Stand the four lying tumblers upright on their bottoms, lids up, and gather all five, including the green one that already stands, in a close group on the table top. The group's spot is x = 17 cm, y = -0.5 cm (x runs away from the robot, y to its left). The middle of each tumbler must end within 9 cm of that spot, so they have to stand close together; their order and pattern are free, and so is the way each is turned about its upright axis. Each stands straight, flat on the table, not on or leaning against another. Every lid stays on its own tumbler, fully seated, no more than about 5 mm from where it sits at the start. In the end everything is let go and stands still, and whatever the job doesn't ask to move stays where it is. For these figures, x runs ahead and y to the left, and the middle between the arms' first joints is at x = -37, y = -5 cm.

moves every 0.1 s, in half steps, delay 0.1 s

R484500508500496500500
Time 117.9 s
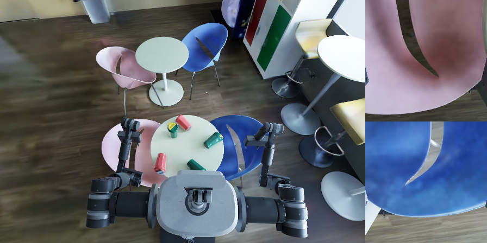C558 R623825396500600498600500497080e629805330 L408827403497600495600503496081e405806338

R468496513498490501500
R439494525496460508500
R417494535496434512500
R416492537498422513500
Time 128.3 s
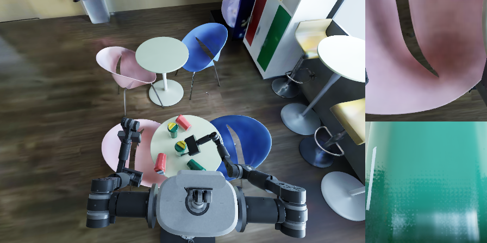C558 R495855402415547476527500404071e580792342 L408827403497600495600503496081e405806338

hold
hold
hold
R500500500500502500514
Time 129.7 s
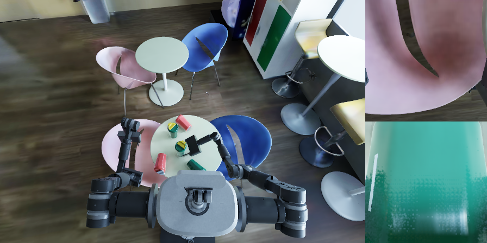C558 R497855402415547476527500404080e581793341 L408827403497600495600503496081e405806338

R581470544499518485500
R577462558498534471500
R551464556502540468500e525540456
R528468556504544467500e516528465
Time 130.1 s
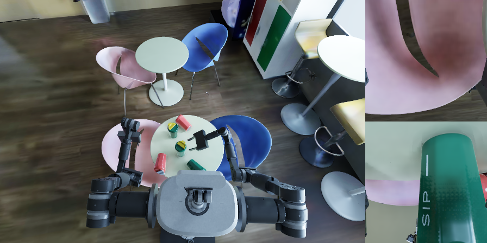C558 R512847413419558489510495401080e586798337 L408827403497600495600503496081e405806338

R515474556505546466500
R503474558505550471500
R493474560506550475500
R488474559509550476500e473492496
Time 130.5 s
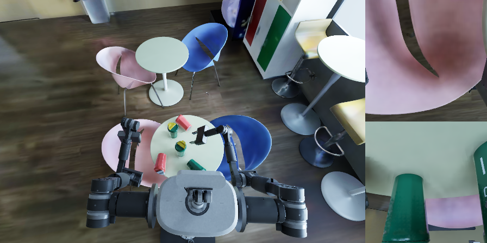C558 R517843426437576518472499404080e585801332 L408827403497600495600503496081e405806338

R485476560509552478500e473488503
R485480562512550479500
R482484559513546483500
R480488553513540487500
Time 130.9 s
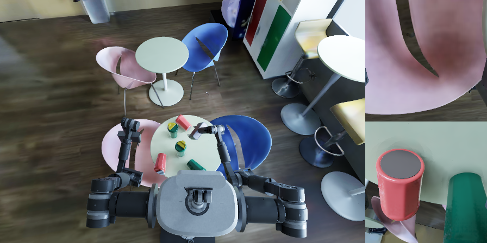C558 R516840439463582543437513423080e578798331 L408827403497600495600503496081e405806338

R484500535508524493500e483478518
R487506524503510497500e501486521
R501506515
R499498504
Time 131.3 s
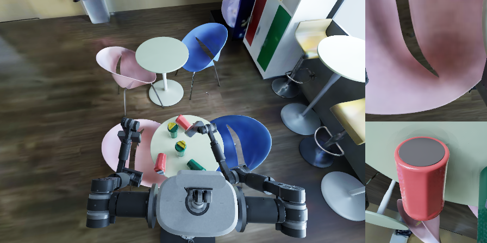C558 R513840446475582552427520435080e573794334 L408827403497600495600503496081e405806338

hold
hold
R489502512
R479504526503500501500
R464514550512498511500
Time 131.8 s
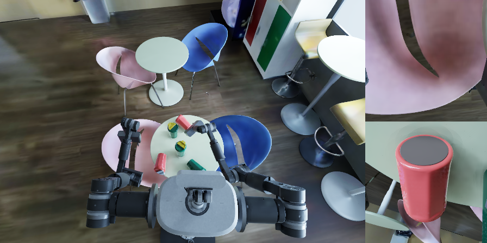C558 R512841448476581553427520435080e573793335 L408827403497600495600503496081e405806338

R453524567521494518500
R468544553524494519500
R485556541524494519500
R501564523510498509500
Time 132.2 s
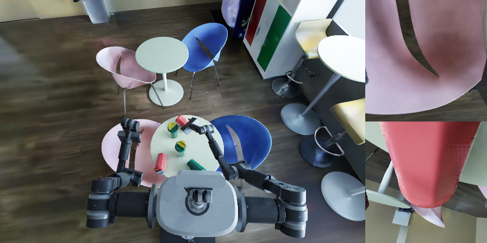C558 R503845460463567564427521435080e573789339 L408827403497600495600503496081e405806338

R510560511
R503534509e515478531
R502524506e517482526
R506512506
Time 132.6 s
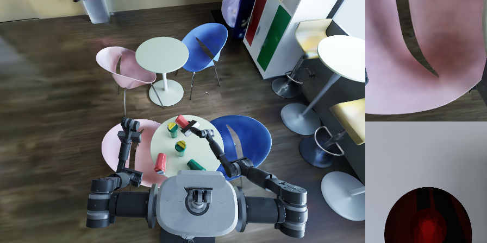C558 R504856462461565565426520436080e576787343 L408827403497600495600503496081e405806338

R503506503
hold
hold
hold
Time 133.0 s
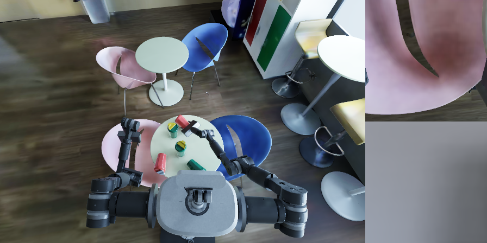C558 R504858463461565565426521436080e577786345 L408827403497600495600503496081e405806338

hold
R500500500500500500460
R500500500500500500460
R500500500500500500460
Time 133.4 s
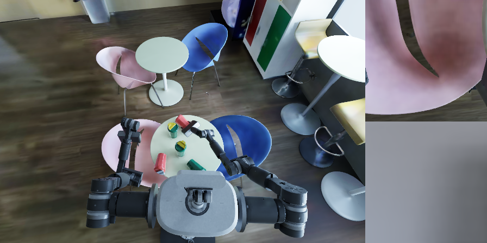C558 R504858463461565565426521436074e577786345 L408827403497600495600503496081e405806338

R500500500500500500460
R500500500500500500460
R508490491
R514478480500498500490
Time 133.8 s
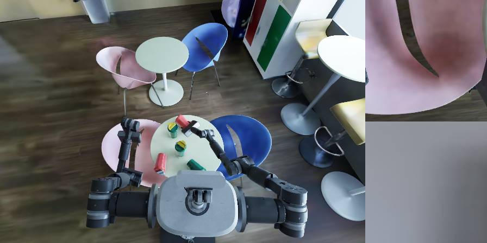C558 R505856463461565565426520436074e580789343 L408827403497600495600503496081e405806338

R538478449499484498490
R558484423497470497490
R575496411496462495490
R579500410498458494490
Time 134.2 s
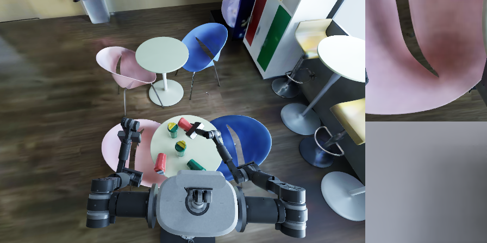C558 R513852448450568554441519422074e595799336 L408827403497600495600503496081e405806338

R582504406499454496490
R583506408499454498490
R585508409499454498490
R583510408500454500490
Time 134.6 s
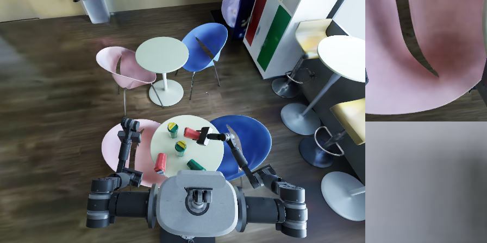C558 R526851432436568537467520408074e616805331 L408827403497600495600503496081e405806338

R581512411501458504490e583508463
R578516412501460504490e570510459
R562520428501472504490
R549520445501484502490
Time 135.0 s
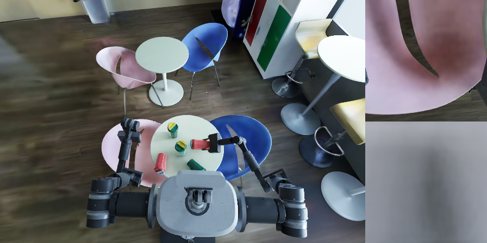C558 R541853412426566515498520402074e632806325 L408827403497600495600503496081e405806338

R530520464500492500490
R519520481
R509514490
R504510494
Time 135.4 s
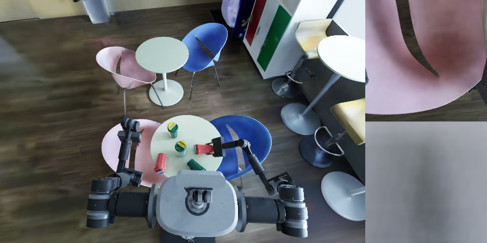C558 R546857406425565511503521402074e638807321 L408827403497600495600503496081e405806338

R501504497
hold
hold
hold
R500500500500500500514
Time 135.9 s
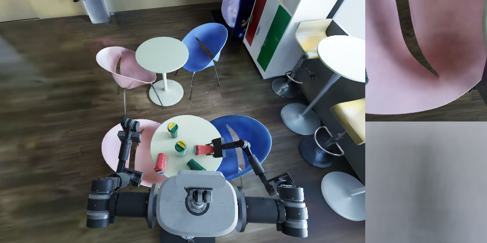C558 R547858405425565511503521402074e638807320 L408827403497600495600503496081e405806338

R500500500500500500506
hold
hold
hold
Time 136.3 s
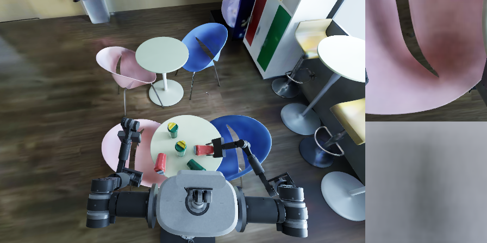C558 R547858405425565511503521402081e638807320 L408827403497600495600503496081e405806338

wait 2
R500500500497502492500
R500502500497502484500
R501498502496502470500
R501498502493502456500
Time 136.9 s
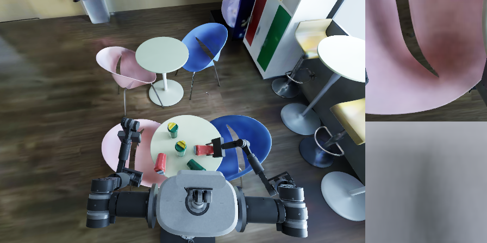C558 R547859405432572511503518402080e638806322 L408827403497600495600503496081e405806338

R498494505496502451500
R496492506497502448500
R493490504494502447500
R492488507494502447500e412468564
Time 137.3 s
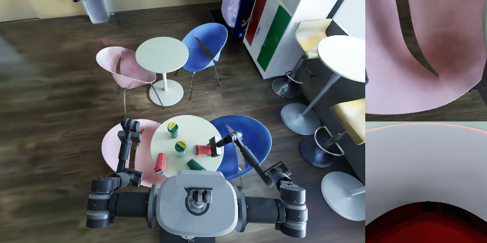C558 R549859405469595507505509401080e629799336 L408827403497600495600503496081e405806338

R489490506495502449500e401466557
R485490501494502451500
R488490502495502453500
R489492504496502459500
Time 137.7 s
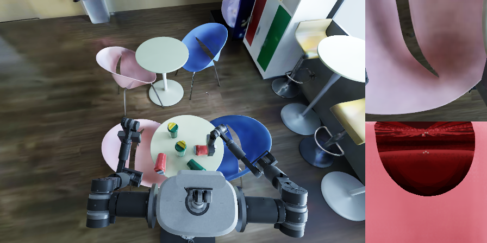C558 R550859405502600503505503400080e614792347 L408827403497600495600503496081e405806338

R488494502497500473500
R489494499499500484500
R496496499499500492500
R496498501
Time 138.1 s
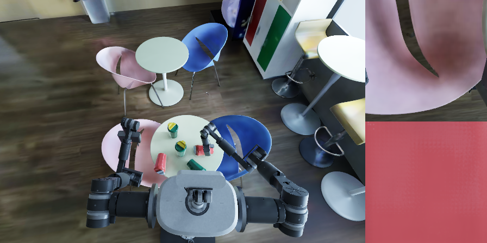C558 R548858405521598501505500400080e601787351 L408827403497600495600503496081e405806338

hold
hold
hold
R500500500500500500460
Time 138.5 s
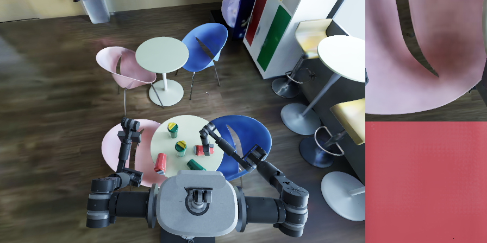C558 R548858405521598501505500400080e600786352 L408827403497600495600503496081e405806338

R500500500500500500460
R500500500500500500460
R500500500500500500460
R500500500500500500460
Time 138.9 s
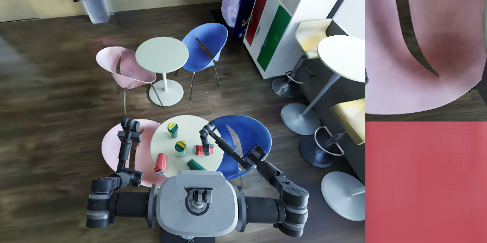C558 R548858405521598501505500400072e601786352 L408827403497600495600503496081e405806338

R499482503501500502490
R499464503501500504490
R495460516505504526490
R493462528507506546490
